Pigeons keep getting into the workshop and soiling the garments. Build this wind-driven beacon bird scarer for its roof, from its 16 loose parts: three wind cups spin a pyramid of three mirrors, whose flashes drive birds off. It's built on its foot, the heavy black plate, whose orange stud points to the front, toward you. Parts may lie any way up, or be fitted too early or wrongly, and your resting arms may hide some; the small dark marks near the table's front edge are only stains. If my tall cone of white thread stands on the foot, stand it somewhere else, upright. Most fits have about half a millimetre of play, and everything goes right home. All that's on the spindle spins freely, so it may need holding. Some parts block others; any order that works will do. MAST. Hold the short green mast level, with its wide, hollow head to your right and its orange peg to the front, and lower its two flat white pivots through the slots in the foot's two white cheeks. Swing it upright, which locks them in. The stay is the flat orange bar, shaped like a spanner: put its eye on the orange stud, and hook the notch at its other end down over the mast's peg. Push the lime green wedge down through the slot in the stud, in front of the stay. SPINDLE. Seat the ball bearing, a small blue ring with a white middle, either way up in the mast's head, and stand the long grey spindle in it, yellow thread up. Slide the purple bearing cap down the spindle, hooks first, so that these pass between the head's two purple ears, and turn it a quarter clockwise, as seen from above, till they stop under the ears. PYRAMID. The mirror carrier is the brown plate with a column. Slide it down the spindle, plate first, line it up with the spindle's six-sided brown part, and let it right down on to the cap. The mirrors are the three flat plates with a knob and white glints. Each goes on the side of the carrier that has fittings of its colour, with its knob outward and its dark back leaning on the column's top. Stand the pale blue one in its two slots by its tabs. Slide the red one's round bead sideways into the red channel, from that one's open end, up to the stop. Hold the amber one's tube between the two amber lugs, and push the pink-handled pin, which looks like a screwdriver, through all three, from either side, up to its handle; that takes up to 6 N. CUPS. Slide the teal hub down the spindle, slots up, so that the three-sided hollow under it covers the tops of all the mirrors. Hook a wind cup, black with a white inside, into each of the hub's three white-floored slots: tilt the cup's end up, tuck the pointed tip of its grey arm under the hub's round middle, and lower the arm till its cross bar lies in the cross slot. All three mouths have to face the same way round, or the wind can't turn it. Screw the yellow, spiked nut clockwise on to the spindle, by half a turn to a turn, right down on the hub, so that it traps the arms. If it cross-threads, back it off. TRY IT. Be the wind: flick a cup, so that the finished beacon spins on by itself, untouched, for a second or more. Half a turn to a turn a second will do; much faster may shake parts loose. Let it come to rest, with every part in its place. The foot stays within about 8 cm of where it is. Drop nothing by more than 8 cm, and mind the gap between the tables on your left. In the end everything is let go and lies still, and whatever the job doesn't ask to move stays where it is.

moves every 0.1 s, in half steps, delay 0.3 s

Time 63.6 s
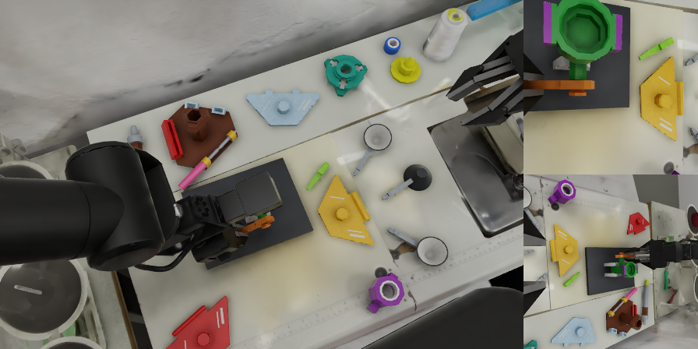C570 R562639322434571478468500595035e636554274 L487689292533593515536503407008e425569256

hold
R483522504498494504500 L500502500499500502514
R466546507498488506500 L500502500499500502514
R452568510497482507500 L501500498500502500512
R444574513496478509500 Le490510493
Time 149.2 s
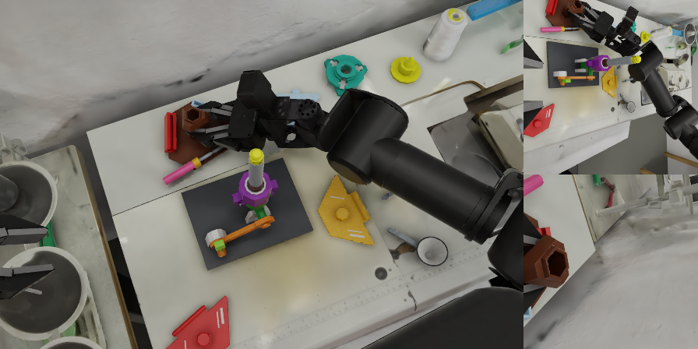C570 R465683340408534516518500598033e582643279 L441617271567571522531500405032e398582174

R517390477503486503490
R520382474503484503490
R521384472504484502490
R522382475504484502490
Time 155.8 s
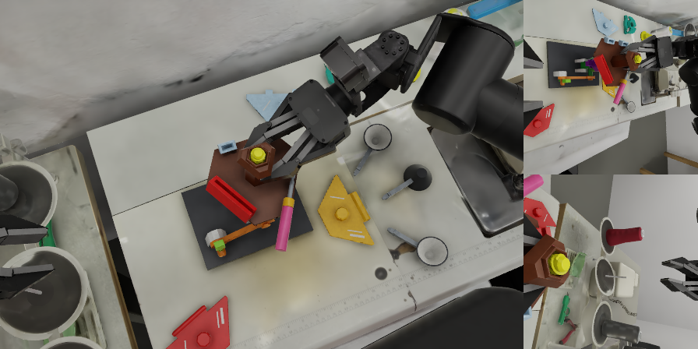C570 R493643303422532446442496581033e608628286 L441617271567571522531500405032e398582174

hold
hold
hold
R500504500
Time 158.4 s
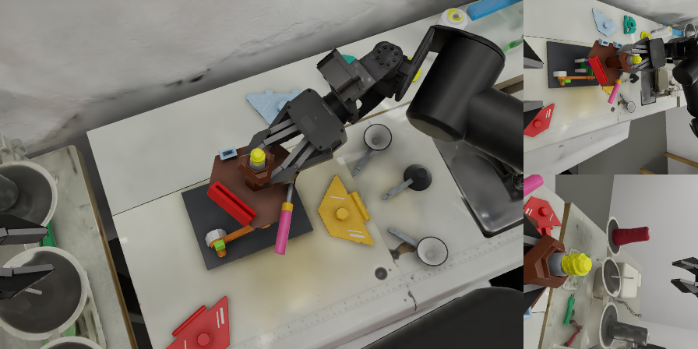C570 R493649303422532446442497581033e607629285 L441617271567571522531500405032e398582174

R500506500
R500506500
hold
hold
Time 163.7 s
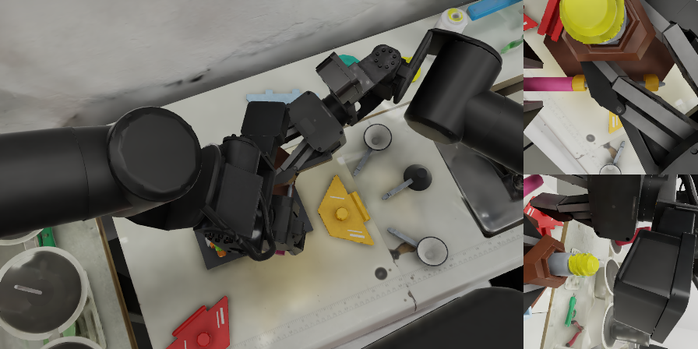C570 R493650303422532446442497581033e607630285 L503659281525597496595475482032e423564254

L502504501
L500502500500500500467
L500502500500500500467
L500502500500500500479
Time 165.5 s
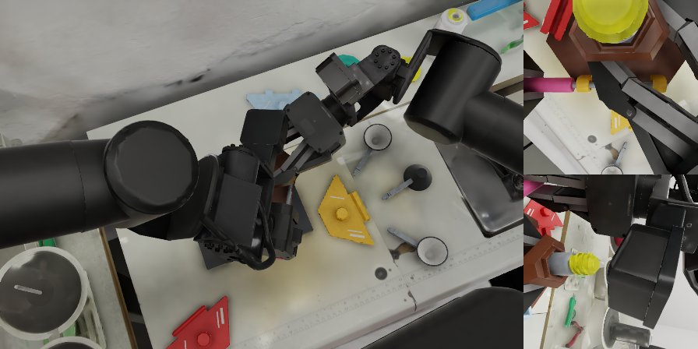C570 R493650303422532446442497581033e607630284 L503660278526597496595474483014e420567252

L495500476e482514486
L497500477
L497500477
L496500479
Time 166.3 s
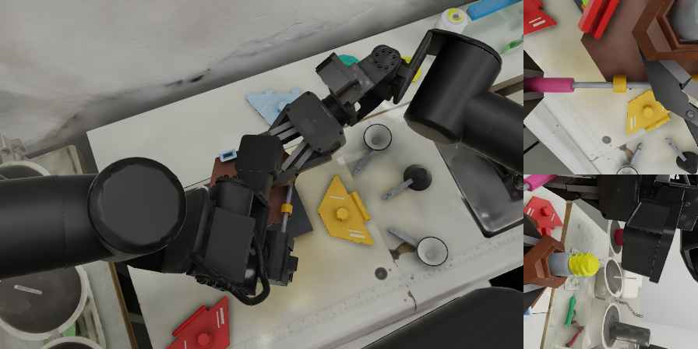C570 R493650303422532446442497581033e607630284 L501660270525597496595474483014e416569248

L495500476
L496500479
L495500481
L497498486e490510489
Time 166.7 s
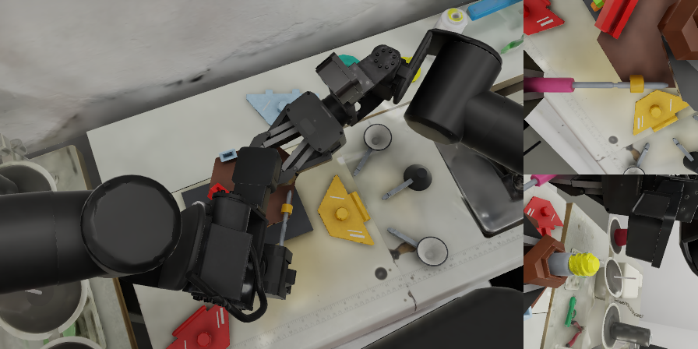C570 R493650303422532446442497581033e607630284 L501660267526597496595474483014e415569247

L497498486e490510489
L497500486
L497500486
L497498488
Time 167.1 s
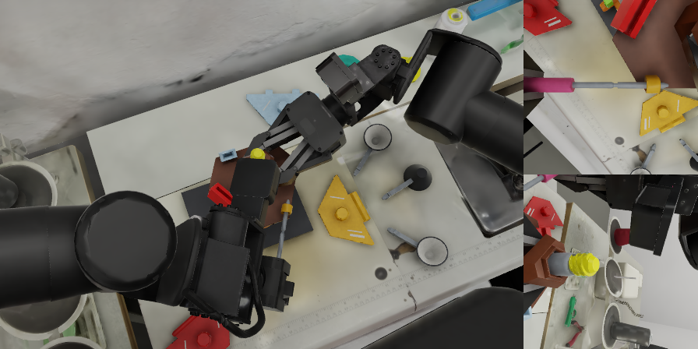C570 R493650303422532446442497581033e607630284 L500660264525597496595474482014e413570245

L497498488
L498500488
L498500490
L498498490
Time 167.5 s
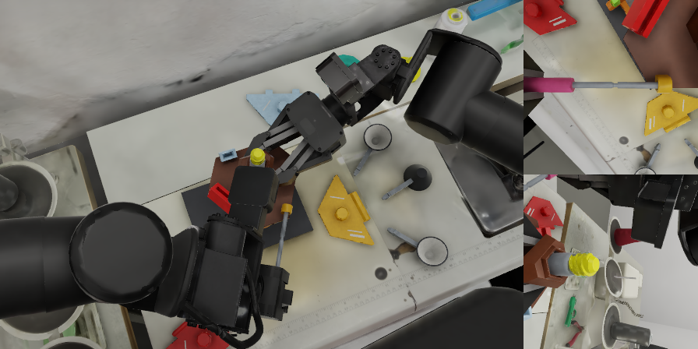C570 R493650303422532446442497581033e607630284 L500660262525597496595474482014e412571244

L497498492
L499498493
L499500493
L499500493
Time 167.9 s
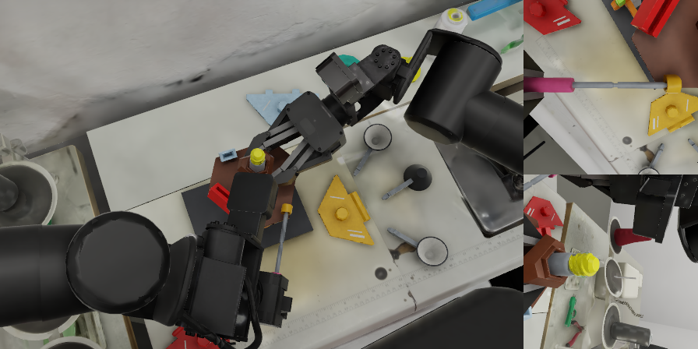C570 R493650303422532446442497581033e607630284 L500660260525597496595474482014e411571243

L497498492
L498498495
L497500497
L497500497
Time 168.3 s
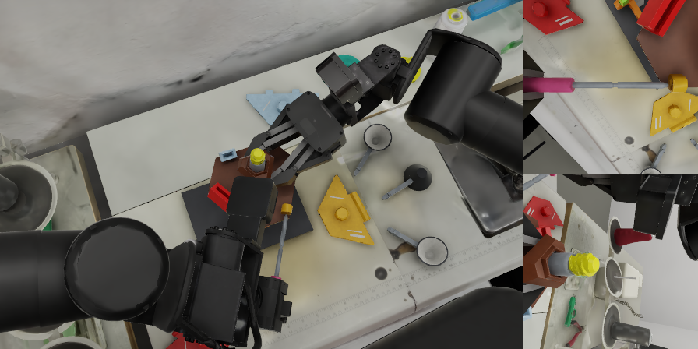C570 R493650303422532446442497581033e607630284 L499660259525597496595474482014e411571243

L499498493
L499498493
L498498495
L498498495
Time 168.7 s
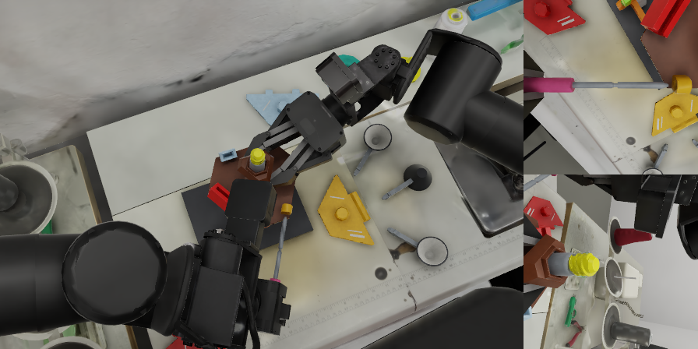C570 R493650303422532446442497581033e607630284 L499660258525597496595474482014e410572242

L498498495
L498500495e494508493
Le494508493
hold
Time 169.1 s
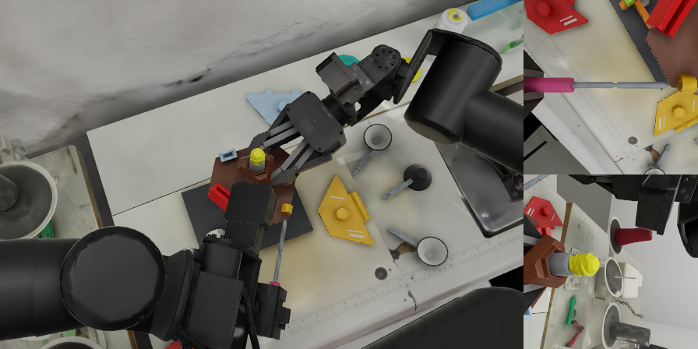C570 R493650303422532446442497581033e607630284 L499660257525597496595474482014e410572242

hold
hold
hold
hold
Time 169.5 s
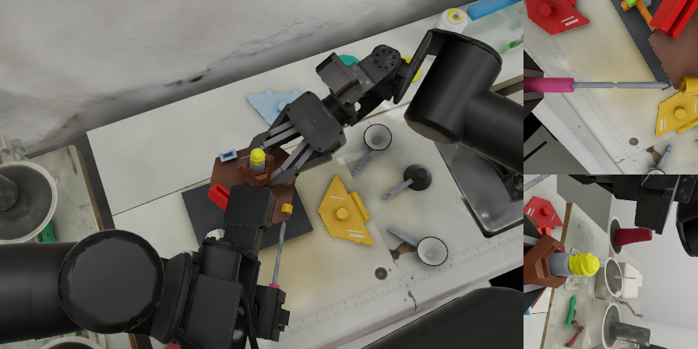C570 R493650303422532446442497581033e605630286 L499660257525597496595474482014e408572240

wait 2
R501500498501482498490 L492474518514502497490
R501500498501466498490 L484448537528504497490
R497500501501462498490 L480426552537506494490
R497500501501462498490 L476414560543508492490
R495500502501472498490 L475410563547508492490
R495500502500482500490 L475410563546508494490
R497500501502492501514 L474418565545512496490
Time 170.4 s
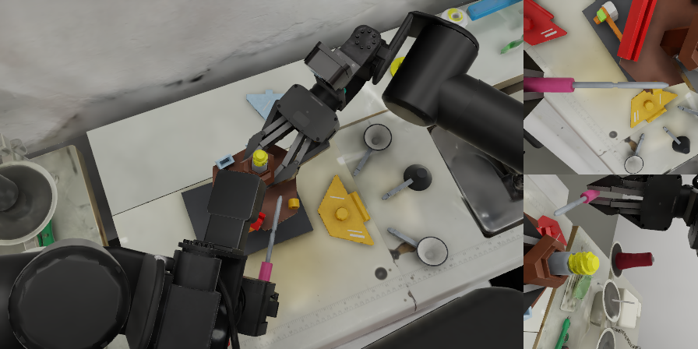C570 R494650303440533427422497563033e597630290 L495647266529594518593476472014e404567230

R497502501500498500514e502488512 L474424570547514496490
R498502499500500500512e508484512 L475440574546520500490
R501504503 L476452577546526505490
R511496516 L474466585549528508490
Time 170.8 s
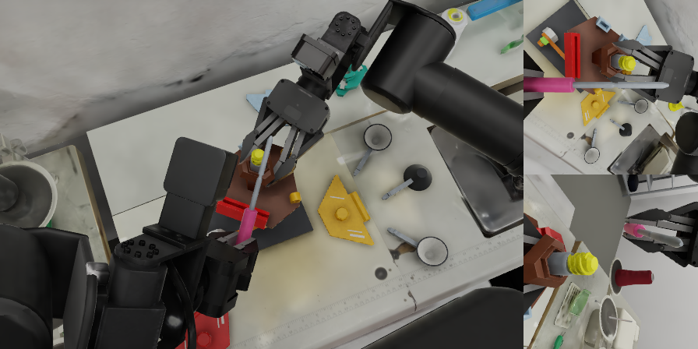C570 R493650302446533423418496556042e592629294 L490631280536582545589485457014e399564217

R520490528 L473480587550532511490
R529482543 L473492588544536515490
R535478550 L470496589539538517490
R553480527512510488500e564450513 L467500592533542521490
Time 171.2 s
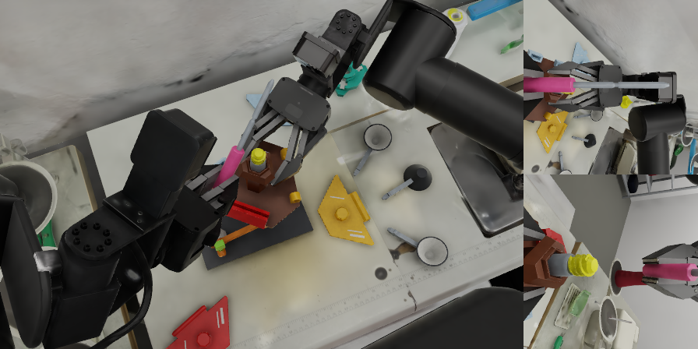C570 R495649305446533423417497556045e594626295 L485622297544563563576511436014e397567212

R573484503522518475500e611430500 L461504594528542525490
R587502481528520466500 L458516593523542532490
R580518471531522463500 L458526587519542537490
R568550473531522463500 L462546577515540541490
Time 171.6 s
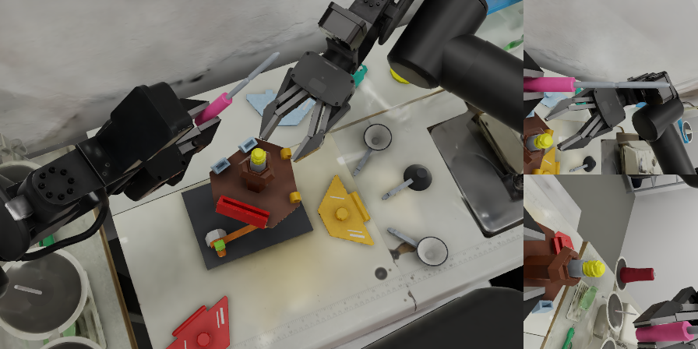C570 R508645311444547432423500564045e606617295 L478621318557554562544544421014e398570218

R553572477531522463500 L464562569511538546490
R547592477527522464500 L466580557506534551490
R543596477527522464500 L468588554505532554490
R543598477527522464500 L470592548503532554490
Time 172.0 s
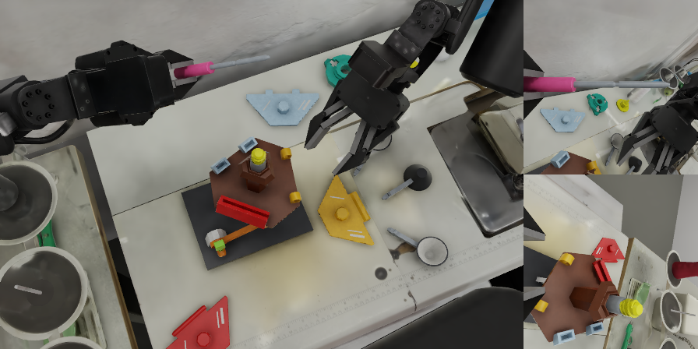C570 R520657308450575457436502577045e621607291 L471630333555566551502560420014e404570232

R542596474527522464500 L470592548503532554490e553520573
R534582476522518468500 L474580541504528547490e550522561
R525568474517514475500 L481566533503522538490
R517548481512510483500 L485544524501516527490
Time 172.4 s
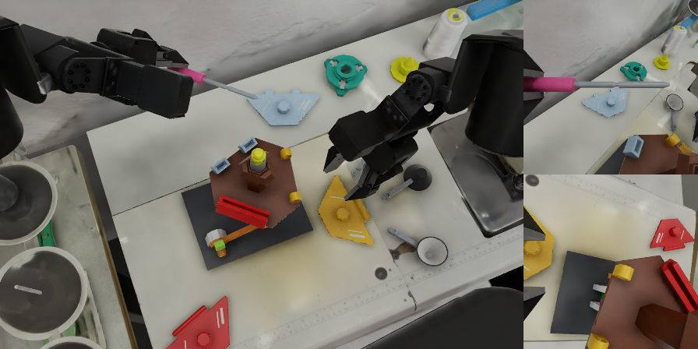C570 R529676306467593483452499587045e623607289 L465648343536583543460556427014e414571246

R512532483507506490500 L489532515499510517490
R508518492502502494500 L491516507500504509490
R503508493 L498508499
R502502496
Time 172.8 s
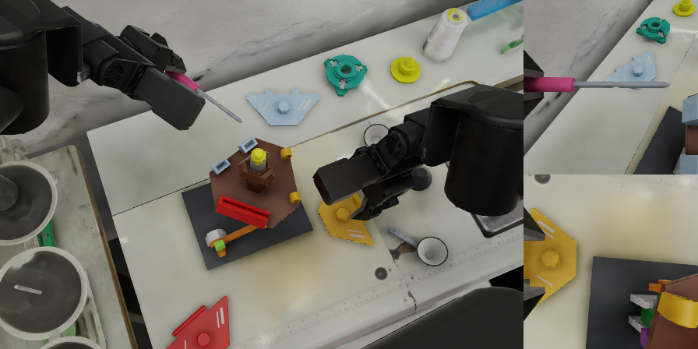C570 R532685304477597493458496591045e621611289 L462656348526587541443548433014e420573253

hold
R503504499
hold
hold
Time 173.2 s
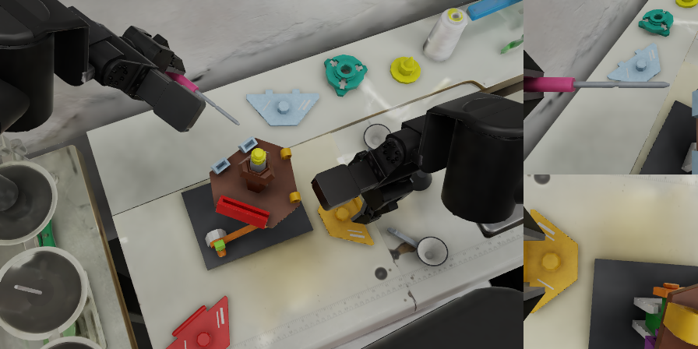C570 R533685303477597493457497590045e621612289 L462656348526587541443548433014e421573253

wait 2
R500510500
R498518499
R497522497
R496522494
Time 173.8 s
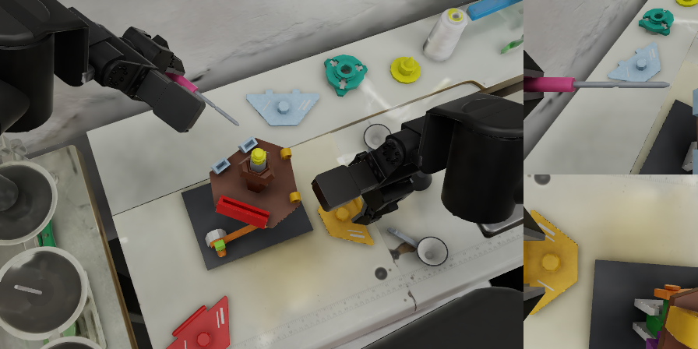C570 R533686304478597493457497590045e620612289 L462657348525588541443548433014e421573253

R496520494
R497518497
R499514497
R499512497
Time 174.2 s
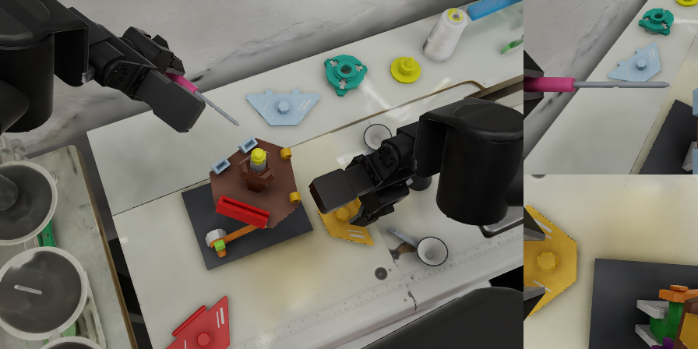C570 R532690303478597493457497590045e620613289 L462657348525588541443548433014e421573253

R497512497
R497512497
R498512495500502500500
R498512495
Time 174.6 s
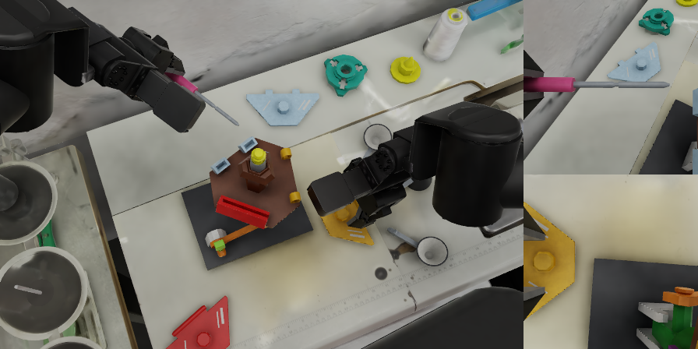C570 R532692304478597493457497590045e619615289 L462657348525588541443548433014e421573253

R500510496
R499508497
R499508497
R497508497
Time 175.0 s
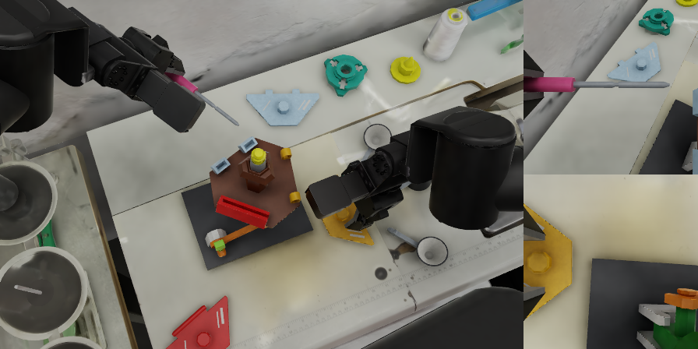C570 R531694303478597493458497591045e619616288 L462657348525588541443548433014e421573253

R499508497
R499506497
R499506497
R497508497
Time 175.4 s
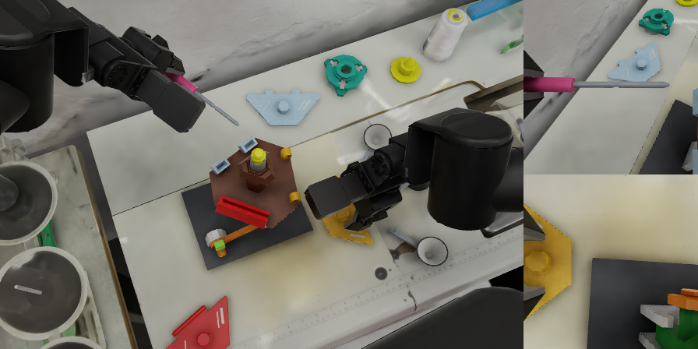C570 R531695303477597493458497591045e618616288 L462657348525588541443548433014e421573253

R497508497
R499506497
R499506497
R500508496
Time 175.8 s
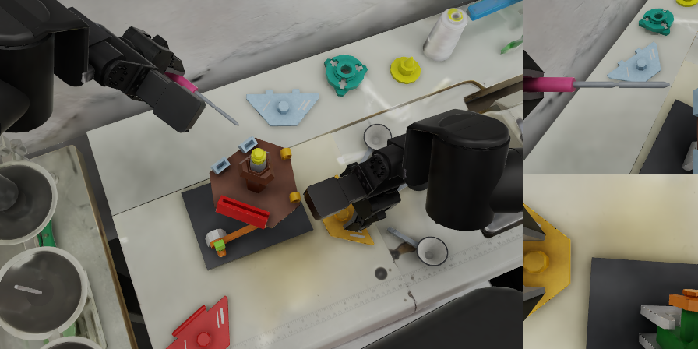C570 R531696303478597493458497591045e618617288 L462657348525588541443548433014e421573253

R500508496
R499506497
R499504497501500498460
R499502497501500498460
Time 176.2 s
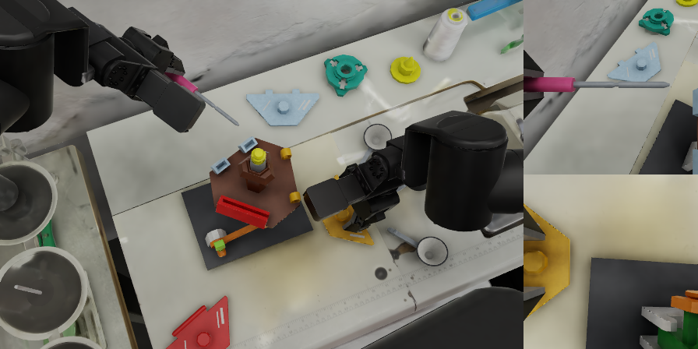C570 R531697303478597493458497591045e618617288 L462657348525588541443548433014e421573253

R497500497498500499466
R496498498500500500479
R497498501500500500479
R499500502500500500479
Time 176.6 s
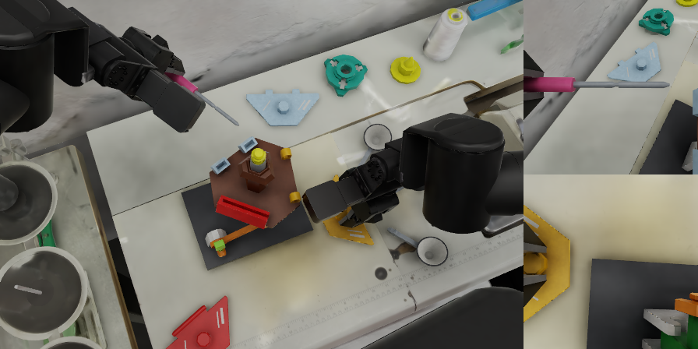C570 R531698303479597493458497591022e617617288 L462657348525588541443548433014e421573253

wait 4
R500480500
R500462500
R499440502500500504490
R501430503499500508490
R506414507494504530490
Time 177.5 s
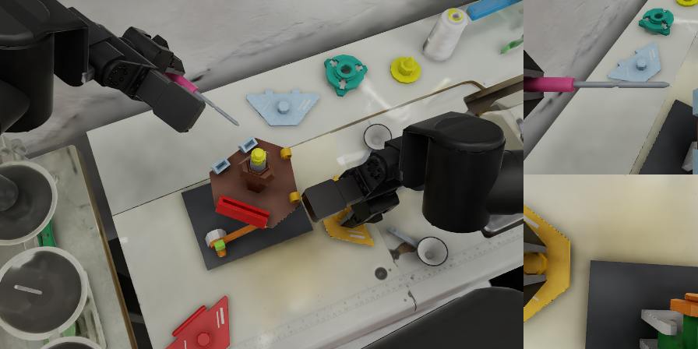C570 R531694302479597493458498591022e619616288 L462657348525588541443548433014e421573253

R511402509488508549490
R510404517485514555490
R495410515483514556490
R469422515481512555490
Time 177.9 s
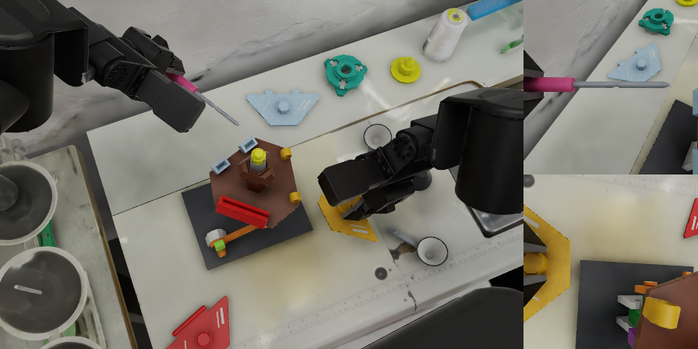C570 R530674302453587486463495593022e629603284 L462657348525588541443548433014e421573253

R451430514483512556490
R435430509482512557490
R433432508480512557490
R440442507483510549490
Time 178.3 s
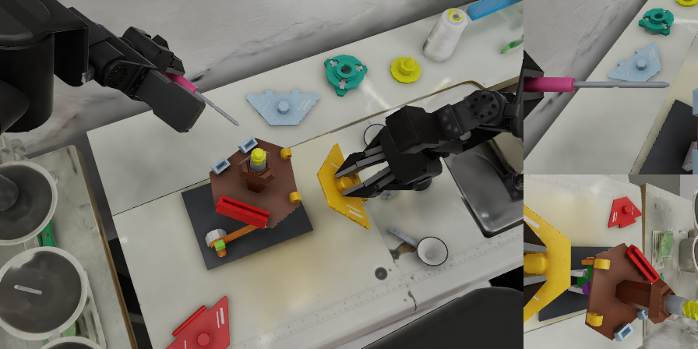C570 R523657304423561482472493596022e636593279 L462657348525588541443548433014e421573253

R450454505484508541490e483572484
R466470503488506528490e485558485
R478480501492504518490
R491490500498502510490
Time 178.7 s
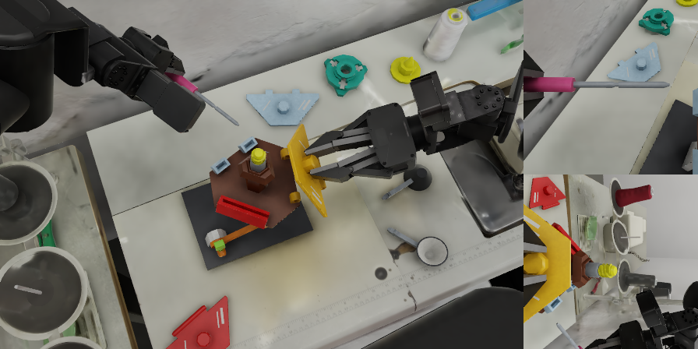C570 R510644306405527482480496598022e635601278 L462657348525588541443548433014e421573253

hold
hold
hold
hold
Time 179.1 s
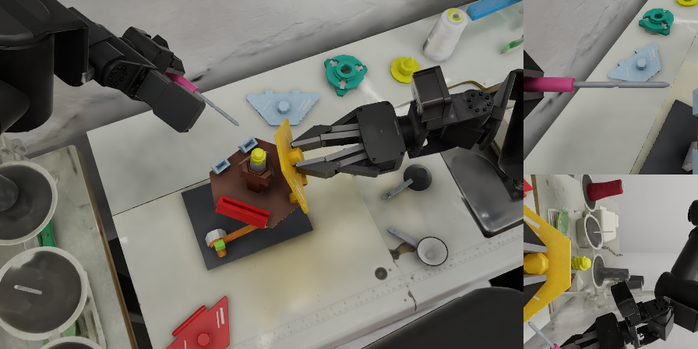C570 R507641306403518483482498598022e633608276 L462657348525588541443548433014e421573253

R500504500
R500504500
R498506499
R498506499
R498506499
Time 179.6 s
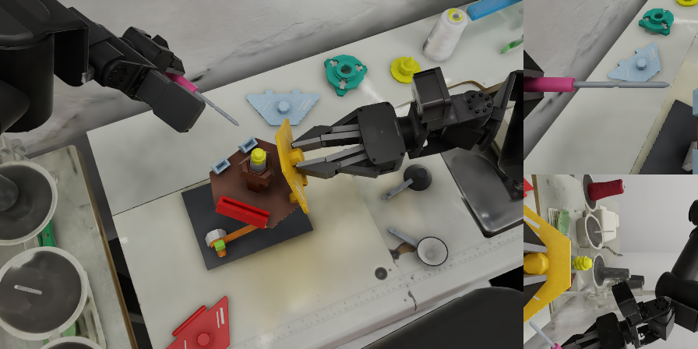C570 R507642306403518483483498598022e633608276 L462657348525588541443548433014e421573253

R498506499
R499506497
R499504497
R498504499
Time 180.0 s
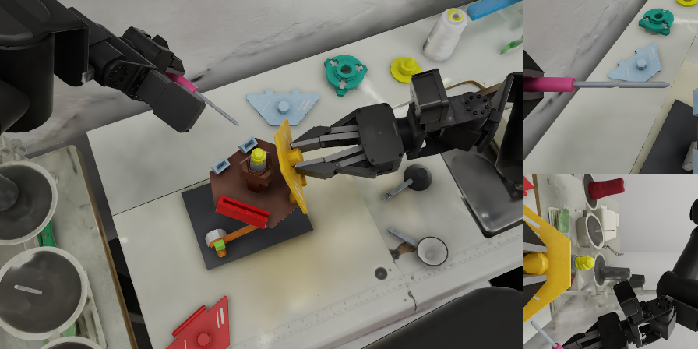C570 R507643306403518484483498599022e632609276 L462657348525588541443548433014e421573253

R498506499
R498506499
R498504499
R498504499
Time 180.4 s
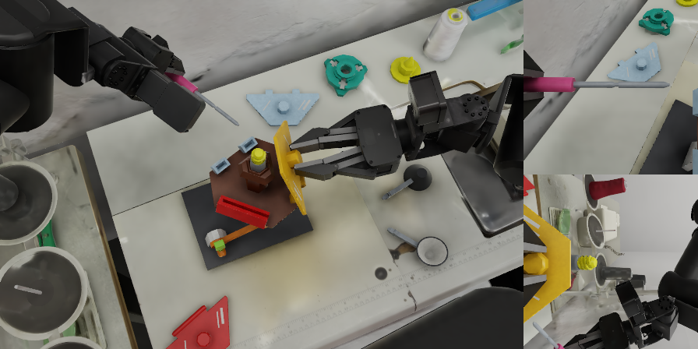C570 R507644306403518484483498599022e632610276 L462657348525588541443548433014e421573253

R498504499
R496504498
R496504498
R498504499
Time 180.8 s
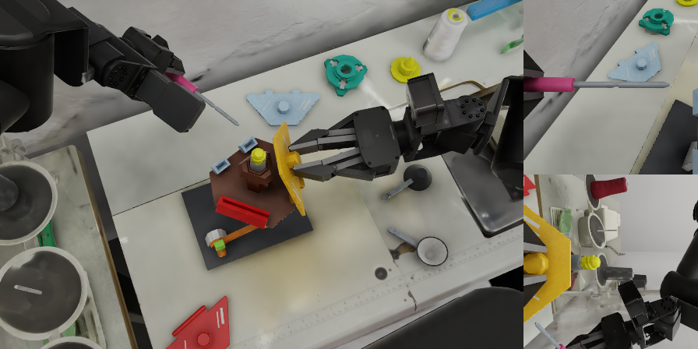C570 R506645306403518484483498599022e632611276 L462657348525588541443548433014e421573253

R498504499
R498506499
R498506499
R498504499
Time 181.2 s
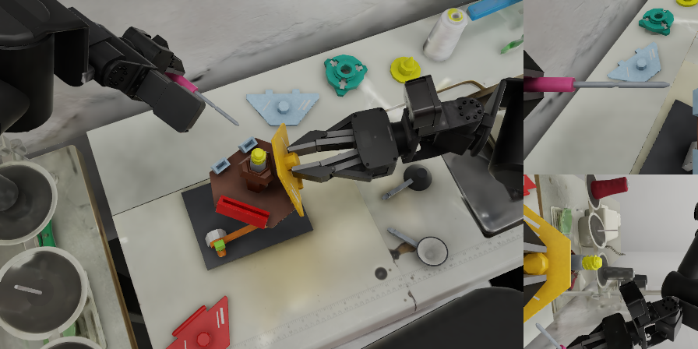C570 R506646306403518484483498599022e631612275 L462657348525588541443548433014e421573253

R496504498
R496504498
R499504497
R498504499
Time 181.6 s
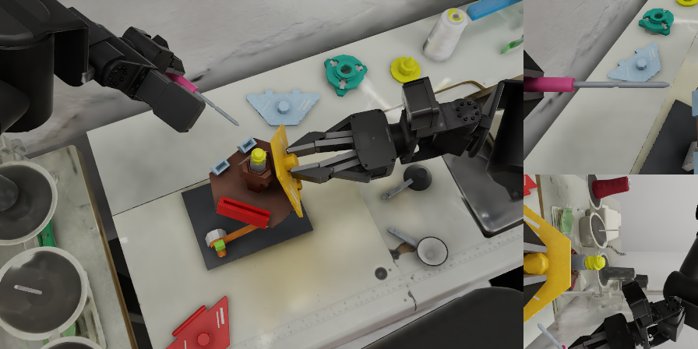C570 R506647306403518484483498599022e631613275 L462657348525588541443548433014e421573253

R498506499
R498506499
R498504499
R498504499
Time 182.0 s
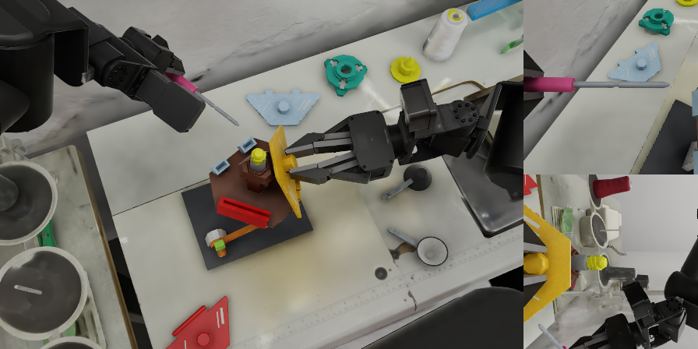C570 R505648306403518484483498599022e630613275 L462657348525588541443548433014e421573253

R498504499
R498504499
R497502497
R499502497
